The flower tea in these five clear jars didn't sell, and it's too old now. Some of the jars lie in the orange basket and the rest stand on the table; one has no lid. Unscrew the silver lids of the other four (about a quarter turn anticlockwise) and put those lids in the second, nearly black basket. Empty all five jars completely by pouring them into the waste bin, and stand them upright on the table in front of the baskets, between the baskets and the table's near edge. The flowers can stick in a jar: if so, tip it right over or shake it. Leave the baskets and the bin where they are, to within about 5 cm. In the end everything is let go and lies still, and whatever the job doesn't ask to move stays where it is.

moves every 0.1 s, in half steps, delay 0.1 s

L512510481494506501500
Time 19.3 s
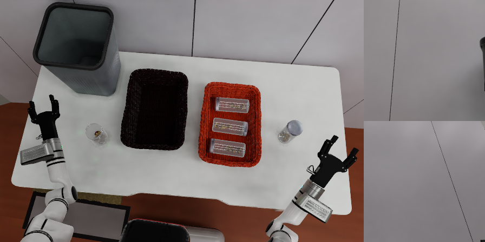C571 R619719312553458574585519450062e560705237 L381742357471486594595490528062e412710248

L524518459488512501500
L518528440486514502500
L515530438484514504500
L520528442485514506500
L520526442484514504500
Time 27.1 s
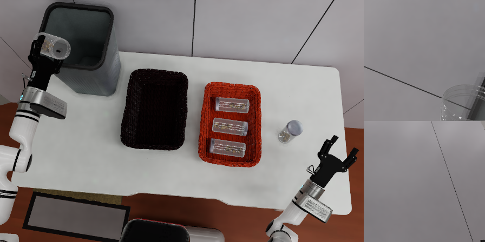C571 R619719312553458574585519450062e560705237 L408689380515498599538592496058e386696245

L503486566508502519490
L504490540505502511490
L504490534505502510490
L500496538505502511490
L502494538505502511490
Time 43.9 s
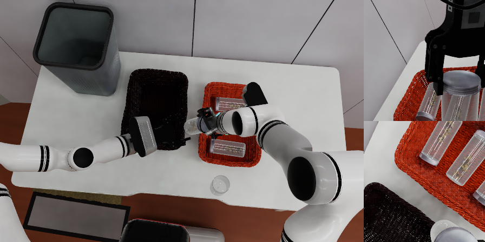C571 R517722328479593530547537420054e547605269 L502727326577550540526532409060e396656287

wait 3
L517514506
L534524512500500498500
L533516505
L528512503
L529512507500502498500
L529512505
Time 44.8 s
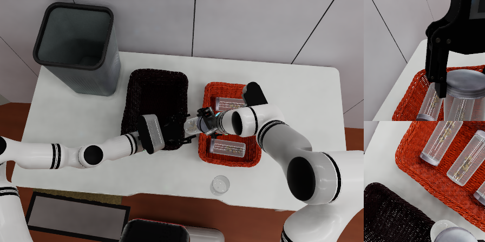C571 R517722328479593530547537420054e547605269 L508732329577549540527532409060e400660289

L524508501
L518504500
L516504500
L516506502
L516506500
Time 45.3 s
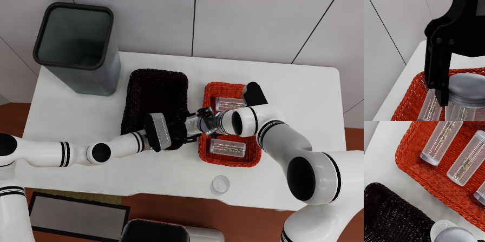C571 R517722328479593530547537420054e547605269 L512734331577549540527532409060e404663290

L516506500
L512504499
L510502499
L508500497500502498473
L506498497500502498473
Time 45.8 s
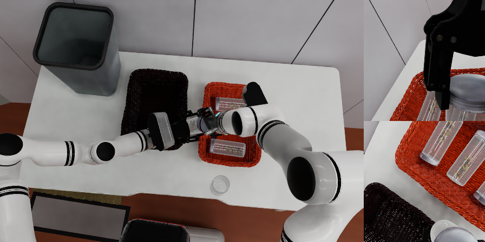C571 R517722328479593530547537420054e547605269 L514735331578549540526532409056e406664290

L502500498500500498482
L502500498500500498483
L502500498500500500483
L502500500500500500483
hold
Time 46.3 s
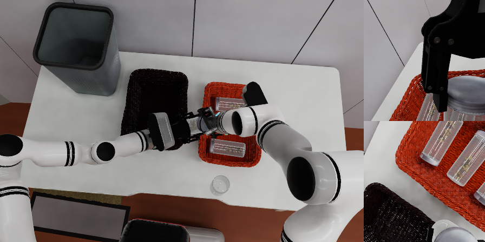C571 R517722328479593530547537420054e548605269 L514735331578549539526531409051e405665290

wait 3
R498500500506484497490
R498500500511470495490
R500500500513466493490
R500500500513464493490
R500500498513464493490
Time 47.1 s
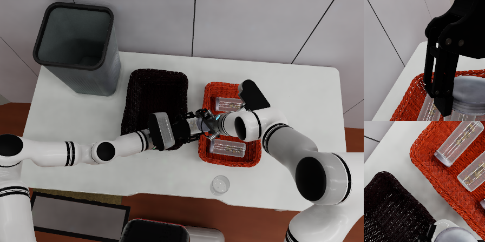C571 R517722328476591533567540438054e551606268 L514735331578548539526531409051e405665290

R500500498513466493490
R500500500513466493490
R498500500513466493490
R500500500513466493490
R500498500513464493490
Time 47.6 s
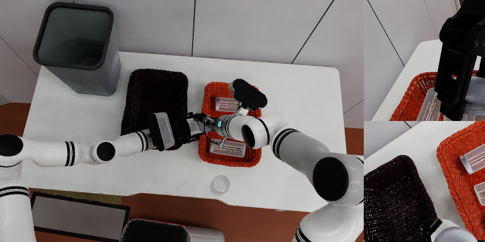C571 R517722328472589536585540466054e557607268 L514735331578549539526531409051e405665290

R500498500513464493490
R500500500513466493490
R500500500513466493490
R500500500513466493490
R500500500513466493490
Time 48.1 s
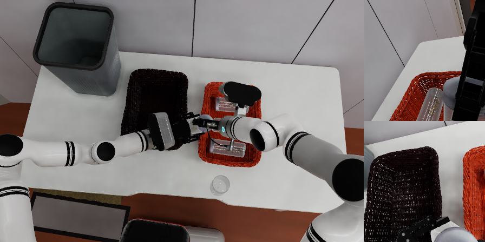C571 R516721328466587537594534505054e566611267 L514735331578548539526531409051e405665290

R500500500513466493490
R500500500513466493490
R500500500513466493490
R500500500513466493490
R502500500513466493490
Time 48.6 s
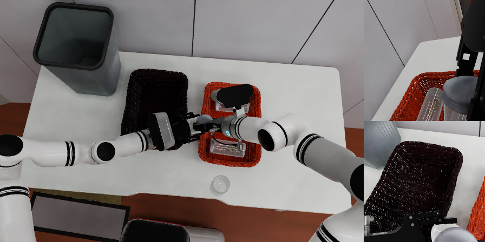C571 R516721328461585536588524541054e573616266 L514735331578548539526531409051e405665290

R502500500513466493490
R502502500511466493490
R502498500509472493490
R504496498510478495490
R510478495506488497490
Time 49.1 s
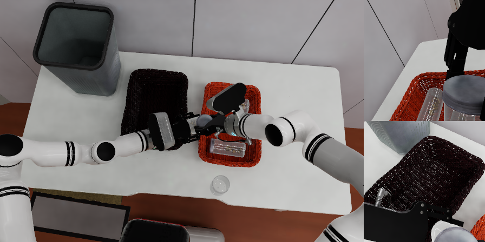C571 R516721328457584533573512567054e579620265 L514735331578548539526531409051e405665290

R517462490
R511474495
R506492501
hold
hold
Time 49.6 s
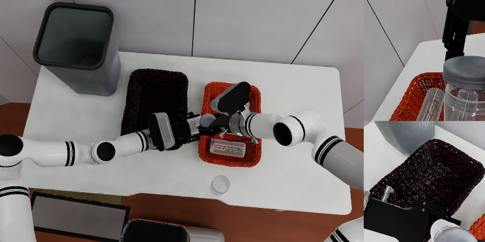C571 R518716326456584533573512567054e581619262 L514735331578548539526531409051e404664290

hold
L479492514504496502490
L457486531511494505490
L440484543515492506490
L438484541513492507490
L442478540513492509490
L442472542515492508490
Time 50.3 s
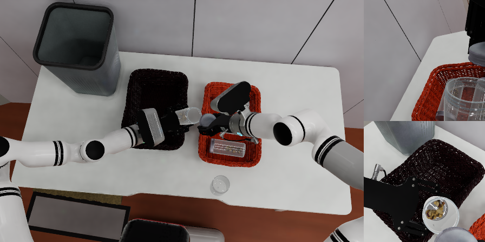C571 R518716327456584533573512567054e580620263 L502730339573548548529542414051e399660288

R483520508502498498490 L446466540515492506490
R466538516504496498490 L446466540515492506490
R450548518506494497490 L446464538517492508490
R450550520506496495490 L448462538517490508490
R448548518506494495490 L450462536515490508490e491456495
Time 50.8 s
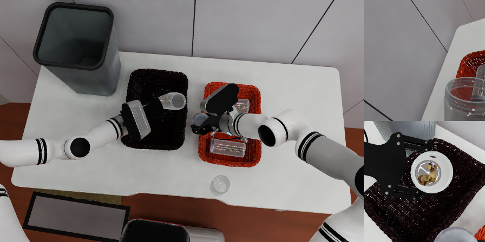C571 R511725331458584535573508568054e573623270 L490721349567544560532555423051e394652286

R446548518508492495490 L452458537515492508490
R448550518506492495490 L454452539517492508490
R446550518506492497490 L452454537517492508490
R448552518506496497490 L454458535515492508490
R449552514506494495490 L452456535515490508490
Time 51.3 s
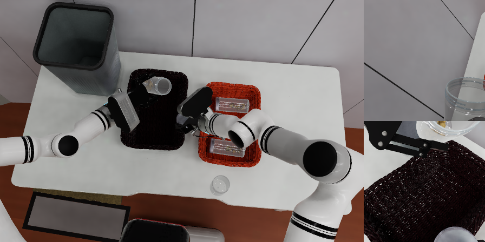C571 R501736336460584538570502571054e560628278 L479712357560540569533566432051e392644284

R443548516506492495490 L452456535517490508490
R447552516506494497490 L452456535517492508490
R449554514506494497490 L451460533515492508490
R451554513504494496490 L450458536515490508490
R449554514504496496490 L447460534515490508490
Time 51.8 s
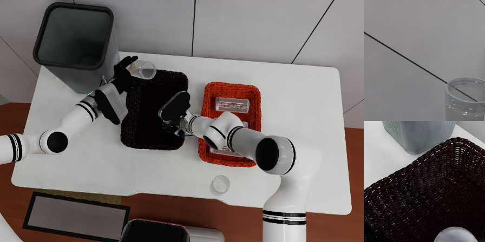C571 R487750343462583541566494574054e542640283 L466700367551533579533578446051e389638281

R451558511504496498490 L447462534515492508490
R451558509504494498490 L444468536515492508490
R455558511504496496490 L440470537515490508490
R453552509503496494490 L437476535515488508490
R449546508506494495490 L435476535515490508490
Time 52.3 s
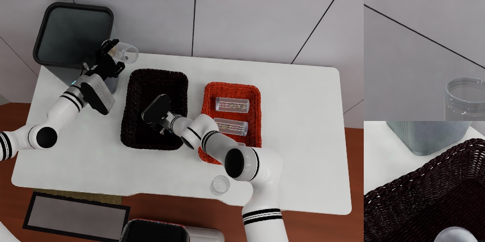C571 R476762348464582544564487576054e532656282 L454691375542525587531586460051e387636278

R464542504 L433484535515490508490
R481540496 L431486536513490509490
R496526496498500498514 L435492533511490507490
R499514492498502500509 L437494533513490509490
R499506494498502500507 L435498531513490509490
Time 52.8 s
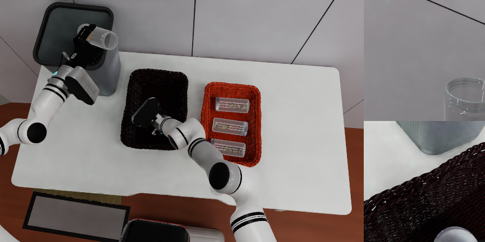C571 R471769349464582545562485577060e526668278 L438687384534517593527593474051e384639276

L437500531511492507490
L435500531511492507490
R496502496 L435502531511490507490
L435504531511490507490
L439502531511492507490
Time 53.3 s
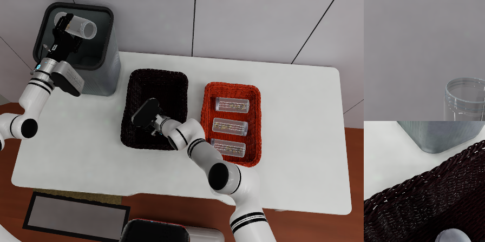C571 R471769349464582545562485577061e526669278 L422686393526508596523596486051e383644276

L462504516507494505490
L469504513506496503490
L466502518506496503490
L462504516507494505490
L475504511504496504490
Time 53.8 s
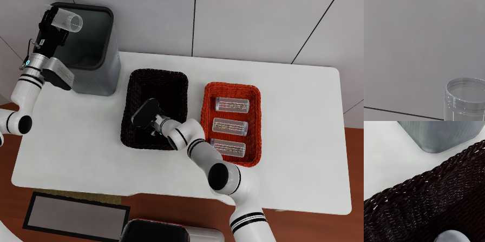C571 R471769349464582545562485577061e526669278 L412685398521502598520598494051e383649277

L479506508
L481504508502498502490
L481506508502496504490
L485506506
L485504506502498502490
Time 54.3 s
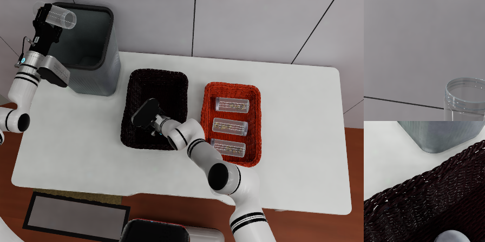C571 R471769349464582545562485577061e526669278 L408685400519500598519598496051e384652278

L485504506
L486506503502498502490
L490504503509498541490
L496506500515498579490
L500500500515498585490
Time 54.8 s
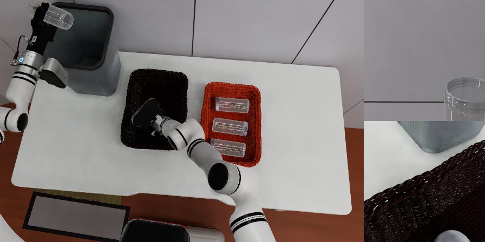C571 R471769349464582545562485577061e526669278 L405686401518499598487599503051e385652279

L500496500517498585490
L500496500517500585490
L500496502515500585490
L500496502515498585490
L500494502517498585490
